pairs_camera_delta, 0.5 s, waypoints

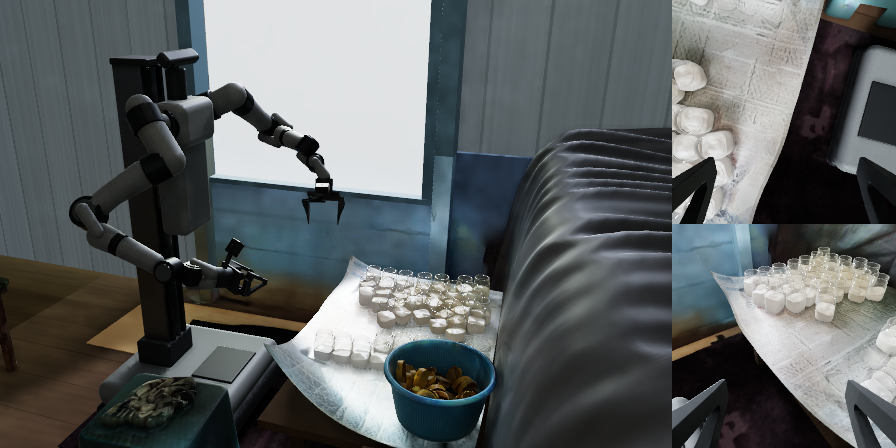R -226 153 1757, 77 5 64, 61 27 -75, 74. L -41 -10 1976, -2 99 -11, -100 -2 4, 89. Base. Camera 978, 0 -94 -34

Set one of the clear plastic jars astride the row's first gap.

R: position x=+0 y=+0 z=+0 rotation rx=-0.1 ry=+0.0 rz=-0.1 grip=-1 | L: position x=+0 y=+0 z=+0 rotation rx=+0.0 ry=-0.1 rz=+0.1 | base forward=+25 left=-7 turn_left=+0.1
